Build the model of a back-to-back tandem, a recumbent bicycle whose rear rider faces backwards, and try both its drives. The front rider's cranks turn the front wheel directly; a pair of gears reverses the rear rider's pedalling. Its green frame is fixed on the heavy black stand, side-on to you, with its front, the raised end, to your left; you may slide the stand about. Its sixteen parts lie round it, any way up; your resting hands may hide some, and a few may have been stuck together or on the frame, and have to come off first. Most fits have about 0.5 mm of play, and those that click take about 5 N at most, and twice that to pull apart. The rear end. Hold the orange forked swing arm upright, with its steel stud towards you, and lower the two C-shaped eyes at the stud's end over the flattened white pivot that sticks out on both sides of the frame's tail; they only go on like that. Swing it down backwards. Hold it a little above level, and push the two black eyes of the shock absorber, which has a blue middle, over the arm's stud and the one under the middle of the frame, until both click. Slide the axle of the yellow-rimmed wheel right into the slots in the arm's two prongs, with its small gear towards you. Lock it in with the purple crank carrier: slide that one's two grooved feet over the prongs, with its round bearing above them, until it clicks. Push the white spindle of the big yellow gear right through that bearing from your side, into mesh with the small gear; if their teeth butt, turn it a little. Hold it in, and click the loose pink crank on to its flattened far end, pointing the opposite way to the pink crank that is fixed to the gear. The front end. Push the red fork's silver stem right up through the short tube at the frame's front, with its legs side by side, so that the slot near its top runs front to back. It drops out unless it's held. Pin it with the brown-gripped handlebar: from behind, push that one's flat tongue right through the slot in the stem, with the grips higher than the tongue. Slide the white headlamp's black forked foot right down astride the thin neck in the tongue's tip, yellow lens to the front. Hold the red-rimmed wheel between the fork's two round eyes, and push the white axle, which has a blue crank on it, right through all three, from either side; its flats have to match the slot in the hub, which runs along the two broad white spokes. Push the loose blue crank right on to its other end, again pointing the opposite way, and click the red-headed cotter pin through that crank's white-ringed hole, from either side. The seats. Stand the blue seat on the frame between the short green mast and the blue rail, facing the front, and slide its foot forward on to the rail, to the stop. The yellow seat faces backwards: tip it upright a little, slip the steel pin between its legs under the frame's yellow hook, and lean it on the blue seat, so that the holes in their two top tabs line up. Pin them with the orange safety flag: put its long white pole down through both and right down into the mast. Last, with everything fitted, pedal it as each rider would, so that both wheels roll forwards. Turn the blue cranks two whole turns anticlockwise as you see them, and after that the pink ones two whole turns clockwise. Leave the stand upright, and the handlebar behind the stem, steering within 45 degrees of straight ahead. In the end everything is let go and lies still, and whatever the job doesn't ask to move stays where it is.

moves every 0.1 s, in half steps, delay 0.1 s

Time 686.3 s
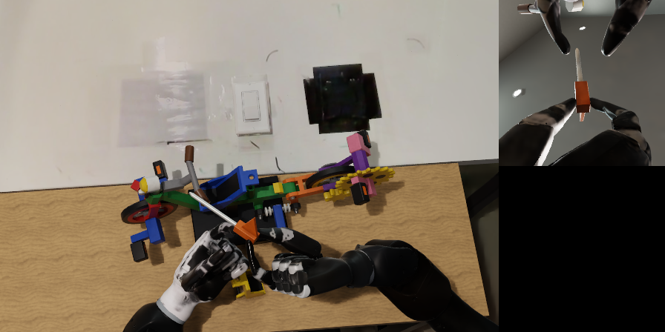C569 R502707304424466556451474417014e592750268 L494716306540409510546530584030e425762234

L512498501490506479500
L506498497499502494500
L504498498
L504498498
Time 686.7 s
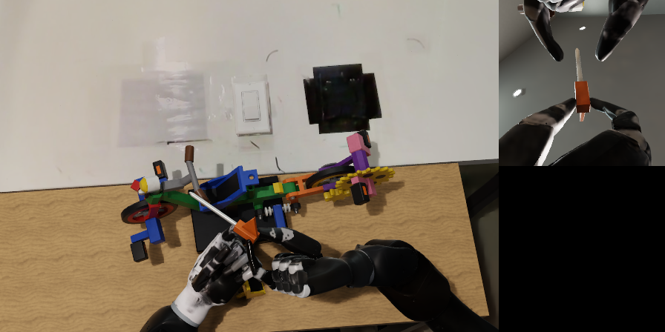C569 R501706304424466556451473417014e591750268 L496715306532406514551529581030e430764234

L504498496
L502496496
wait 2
L508480505502506500500
L513460511504510500500
L513456509504506500500
L509460507
